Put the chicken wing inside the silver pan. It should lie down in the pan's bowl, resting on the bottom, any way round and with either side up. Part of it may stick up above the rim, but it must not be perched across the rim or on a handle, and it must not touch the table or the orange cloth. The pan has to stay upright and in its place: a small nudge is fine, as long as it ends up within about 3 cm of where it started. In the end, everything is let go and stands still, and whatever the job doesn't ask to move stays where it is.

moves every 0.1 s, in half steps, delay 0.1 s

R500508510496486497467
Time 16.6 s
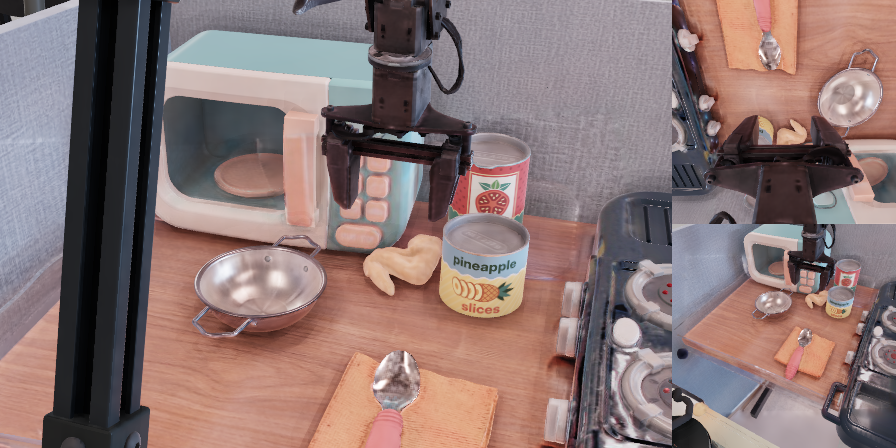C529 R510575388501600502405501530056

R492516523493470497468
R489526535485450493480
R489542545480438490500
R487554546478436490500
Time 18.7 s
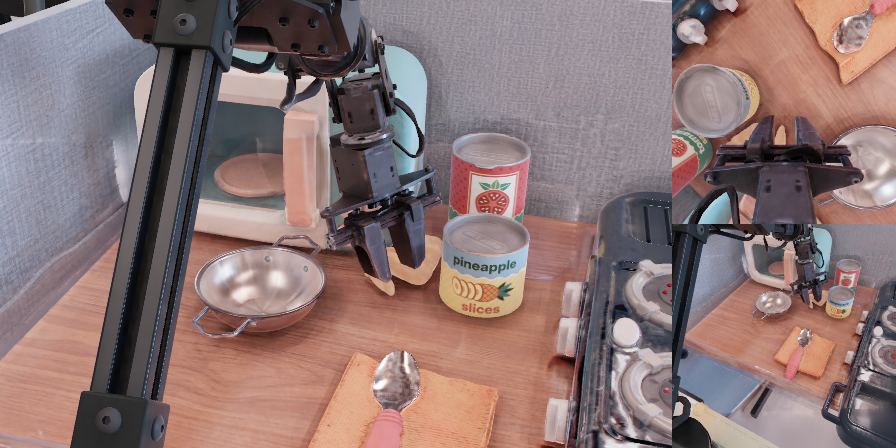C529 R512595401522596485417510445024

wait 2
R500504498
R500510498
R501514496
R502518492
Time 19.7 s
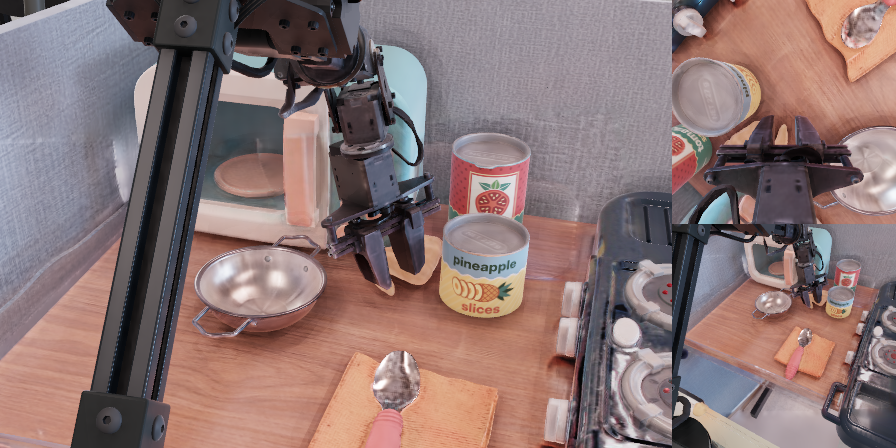C529 R512597402523597488418512444024

R500522488
R500520490
R502516492
R502516492
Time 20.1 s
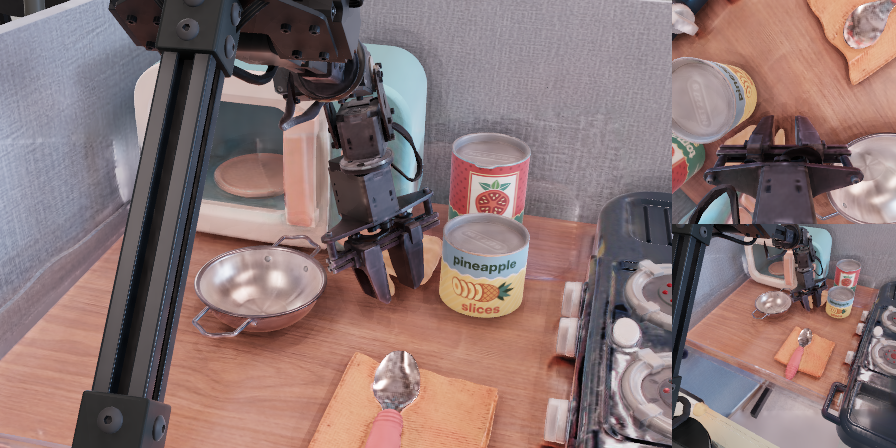C529 R512600402522597488419512443024

R502516492
R502514492
R499514494
R499514494
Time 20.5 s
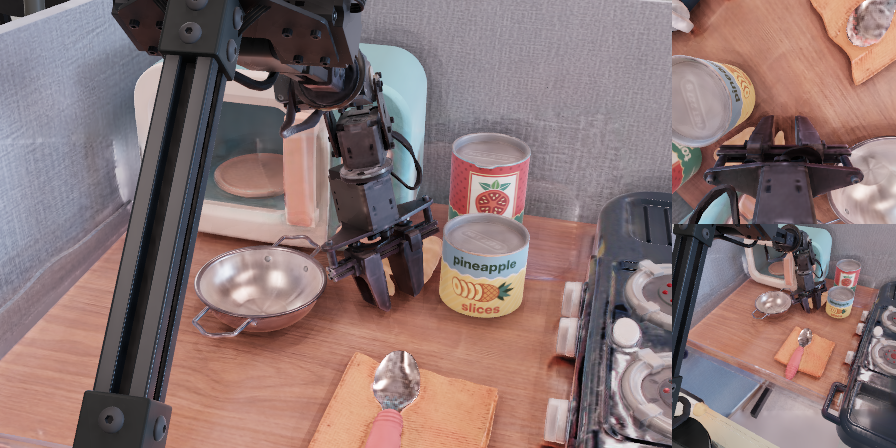C529 R512601402523597488419512443024

R500500500500500500500
hold
R500504498
R501504496
R496504497
R494502501
R491502502
R489502502
R490506498
R490506498
R493506497
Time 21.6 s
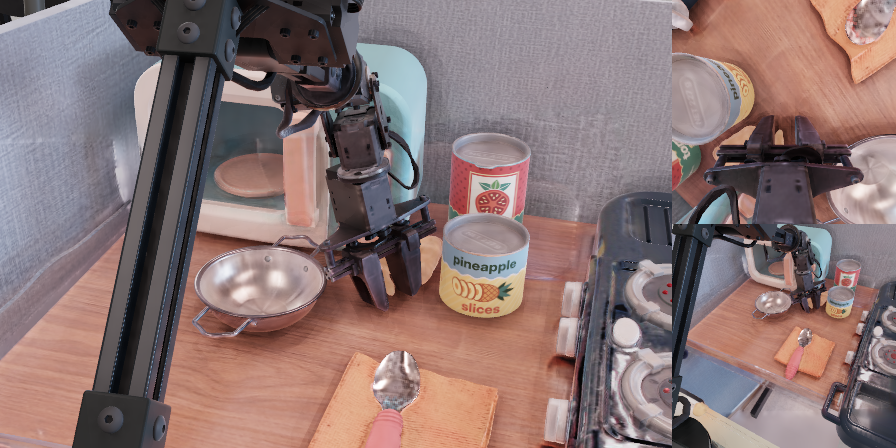C529 R511601402523597488419512443024

R493506497
R500500500500500500500
R500500500
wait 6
R498500500500500500494
R500500500500500500494
R502500500500500500488
R502500500500502500489
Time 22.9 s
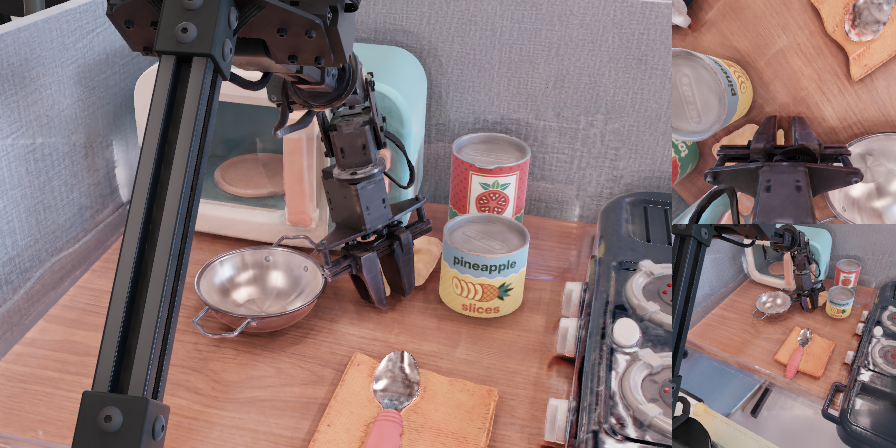C529 R511602402523597488419512443017

R502500498500502500491
R500500498500500500494
R502500498500500500495
R502498500500500500495
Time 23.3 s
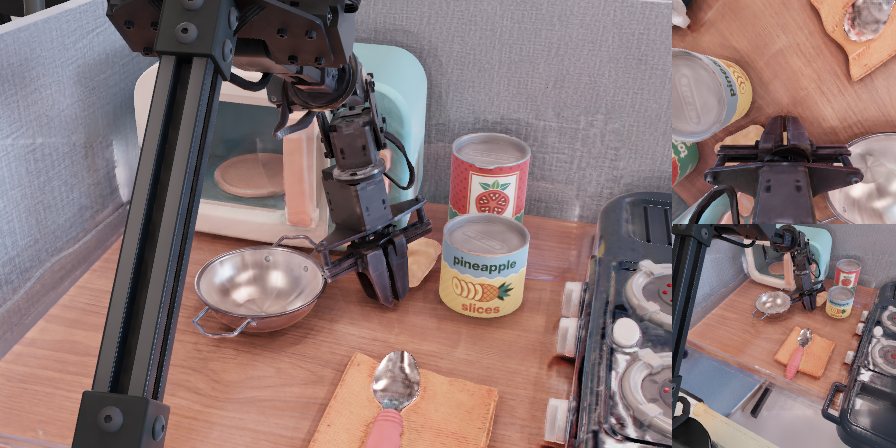C529 R511602402523597488419512443007

R500498502500500500495
R502500500500500500504
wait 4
R500498490
R499494482
R499486473
R499480463
R495474462
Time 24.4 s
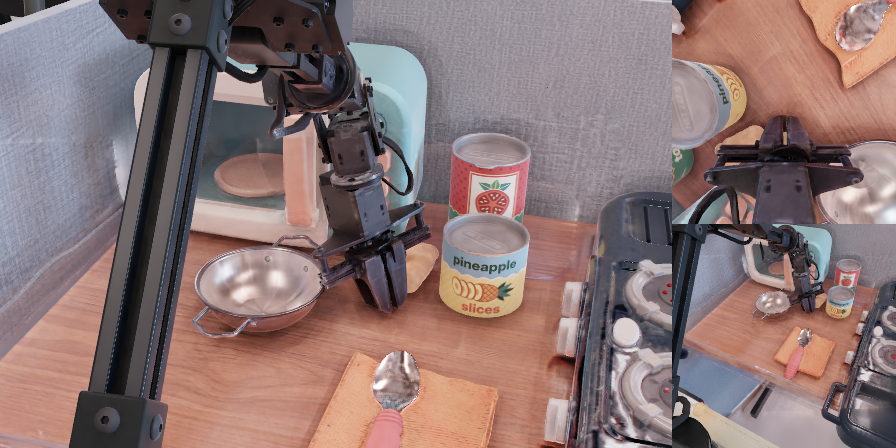C529 R510602399523597488419512442007

R495470464
R495468473
R496468477
R497474483
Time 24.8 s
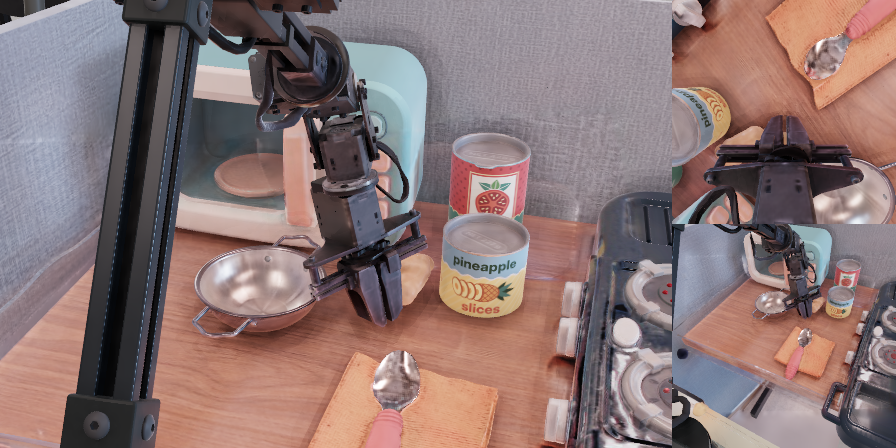C529 R509599391522596486419510442007

R498478489
R499484496
R500490500
R502492502
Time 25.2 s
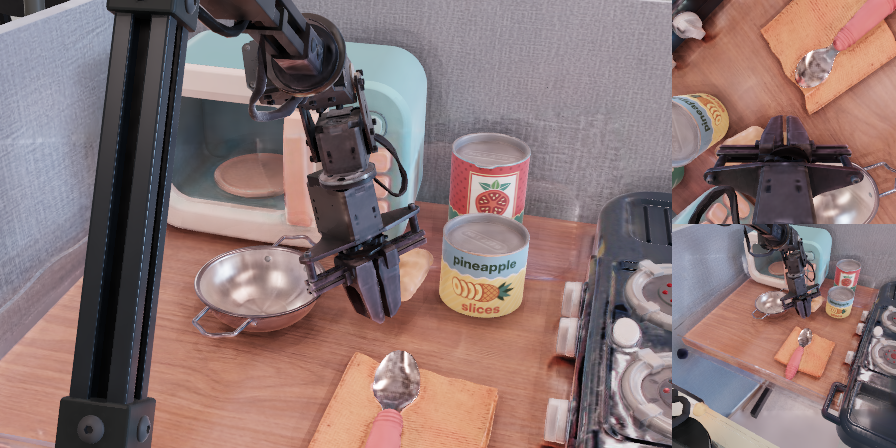C529 R508597389523596486419511442007

R502494502
R502494502
R500492502
R502494500
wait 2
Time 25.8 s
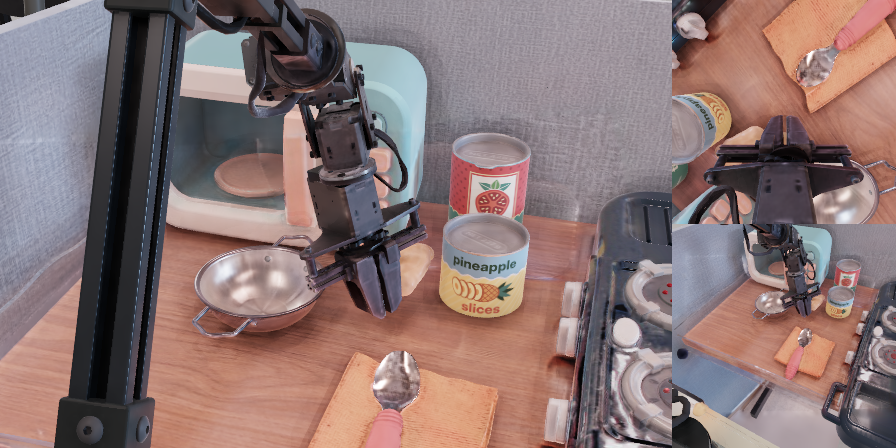C529 R508596390523597487419512442007

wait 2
R494482501
R490464500
R465452503500500502500
R442450505498500502500
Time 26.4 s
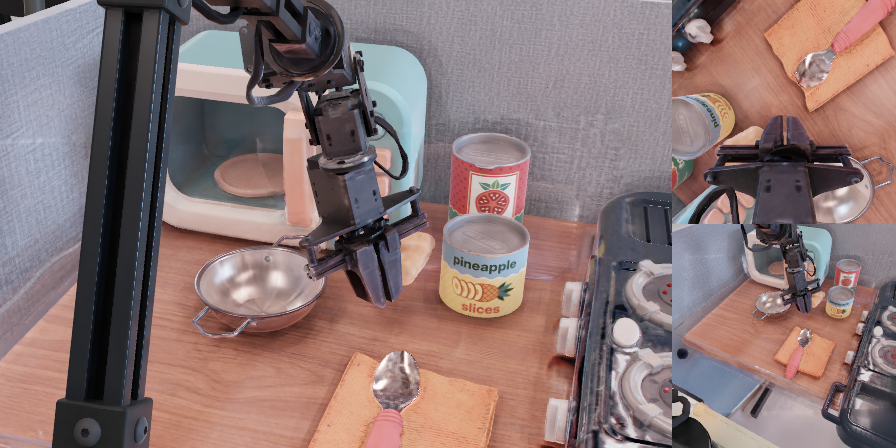C529 R508592389523596487419512443007

R421466509491498504500
R404480512484496509500
R400500511480496510500
R402514512480494510500
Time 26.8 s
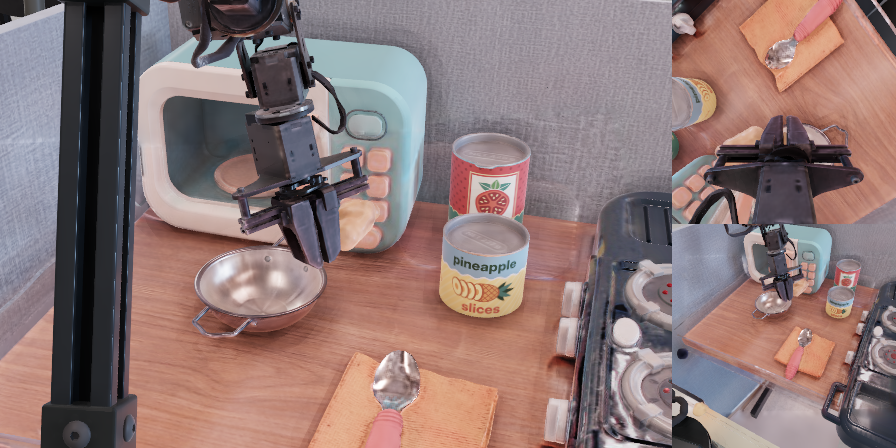C529 R495585389521596480418506443007

R430546505478496510500
R457562502480496510500
R478556498486498508500
R490544498491500504500
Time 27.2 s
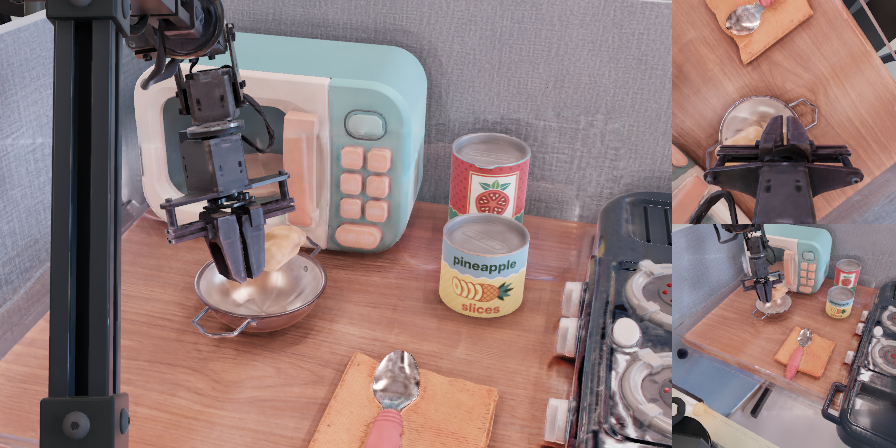C529 R484591391516594469419495441007

R494524501
R496512501
R495506503
R495504503
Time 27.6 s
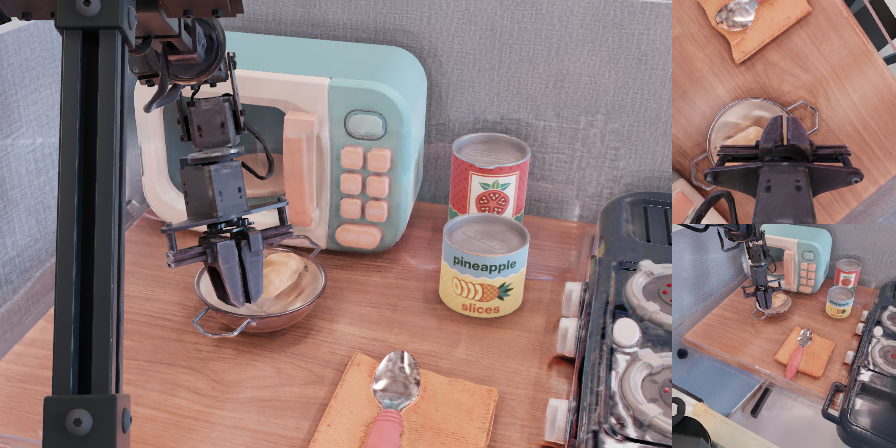C529 R483595390516593466419492442007

R496504501
R495504503
R498504502
hold
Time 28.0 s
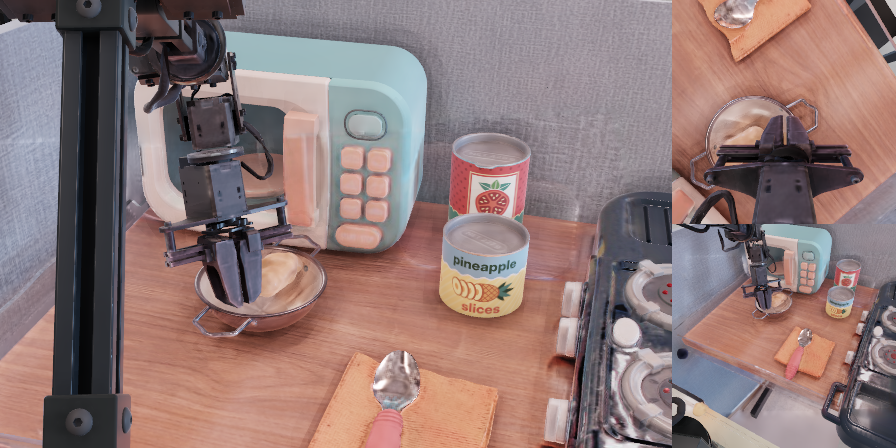C529 R483595390515593466419492442007

hold
hold
hold
R500498500502500500514
R500500500500500500509
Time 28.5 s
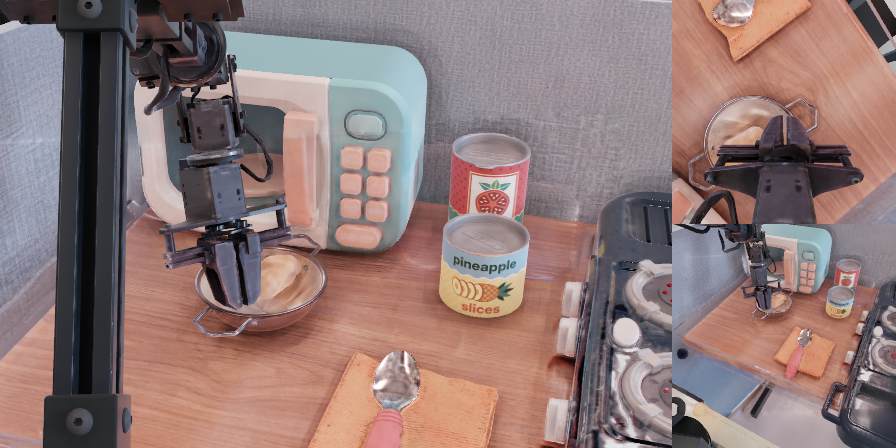C529 R483595390515593466419492442008

R500500500500500500505
hold
hold
hold
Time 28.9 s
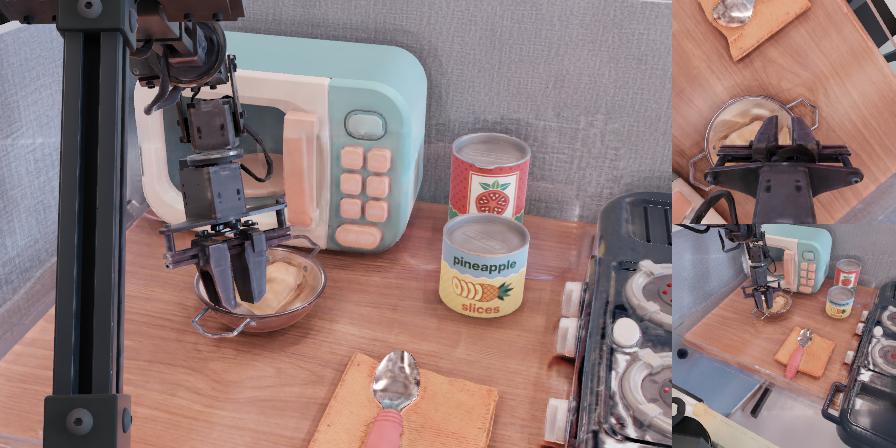C529 R483595390515593466419492442016

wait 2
R500474500
R500450500
R500428502
R499414504
R499428504
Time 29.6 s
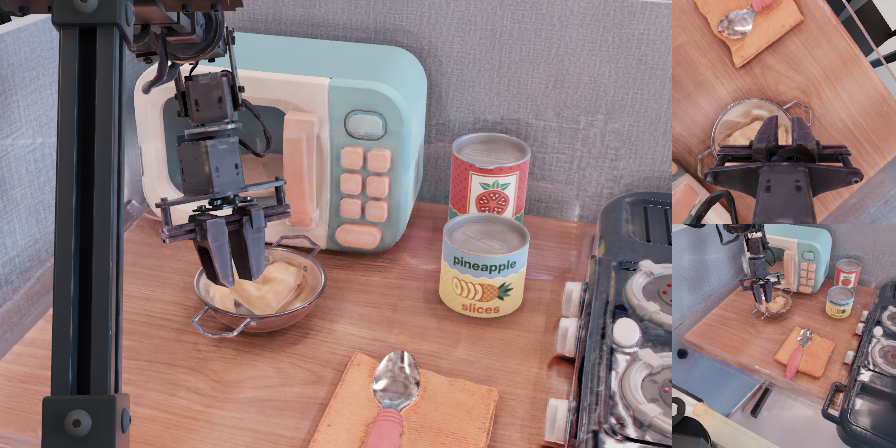C529 R483588390515592464418491443016

R499446504
R500472502
R500486502
R500494500
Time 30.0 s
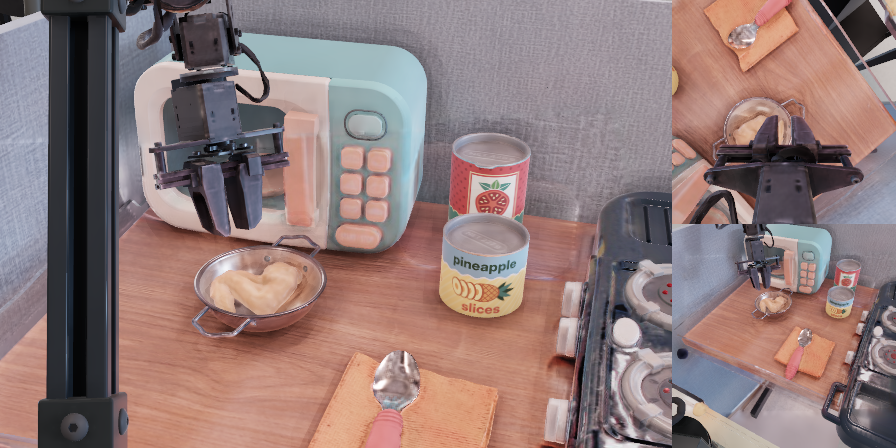C529 R483580390515593465418492443016

R500496500
R500494500
R500494500
R500496500
hold
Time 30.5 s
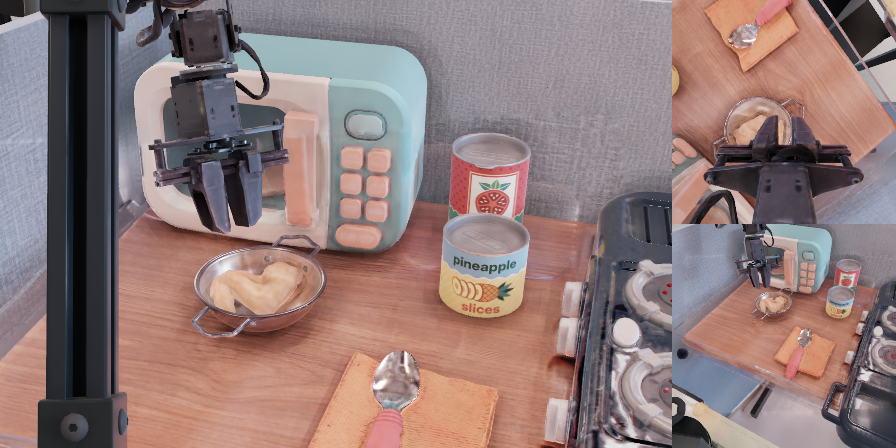C529 R483580390515593466418492443016

hold
hold
hold
hold
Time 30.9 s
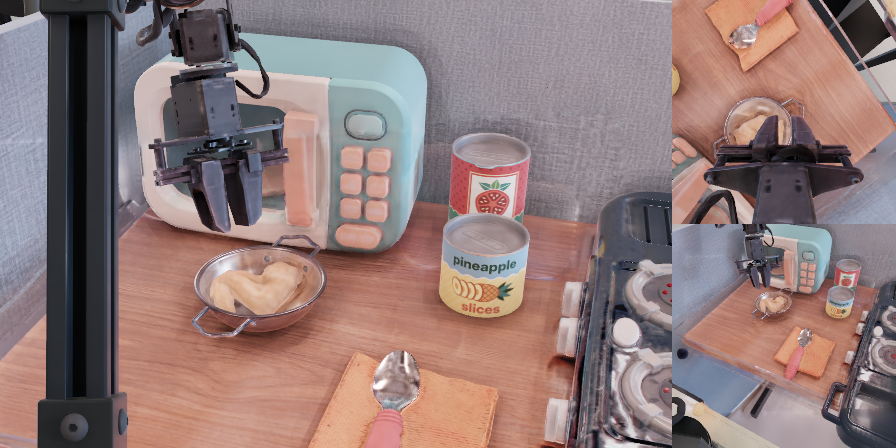C529 R483580390515593466418492443016

hold
hold
hold
hold
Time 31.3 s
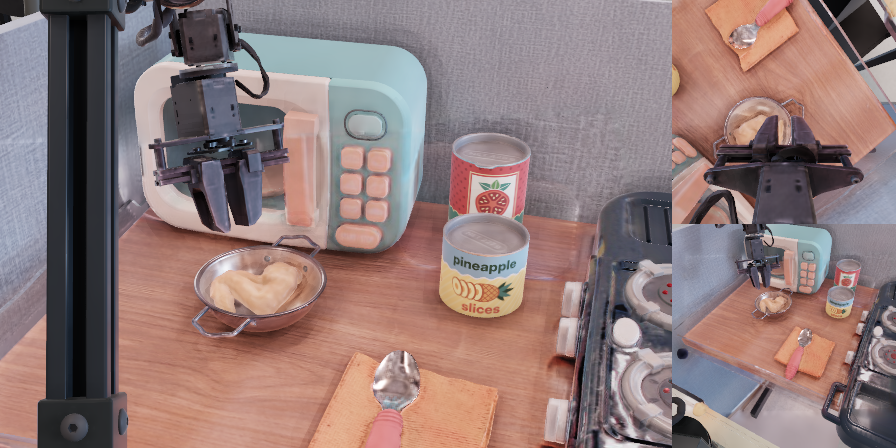C529 R483580390515593466418492443016

hold
hold
hold
hold
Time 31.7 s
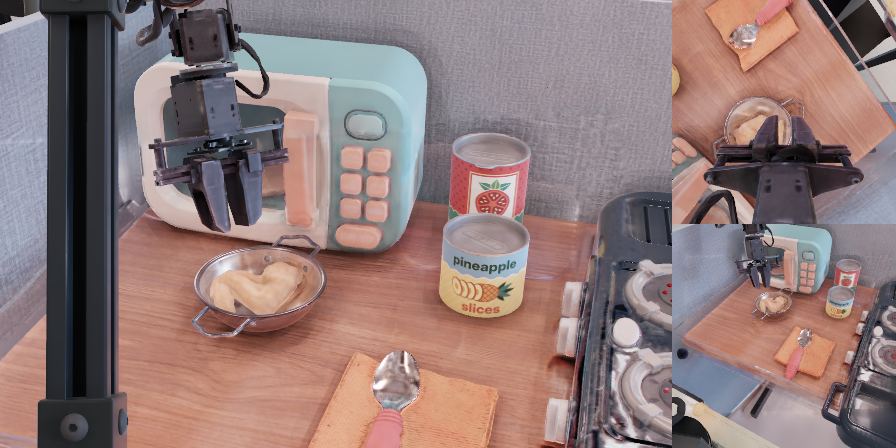C529 R483580390515593466418492443016

done
